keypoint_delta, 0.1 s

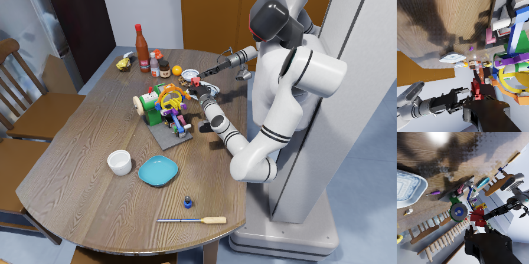R 8 591 928, -87 17 -46, 31 -52 -79, 40. L -13 600 868, -26 16 95, -96 -14 -24, 22. Camera 807, -1 71 70, 100 1 0

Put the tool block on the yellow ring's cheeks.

R500500499501497496499502503 L502499490522504506480497495
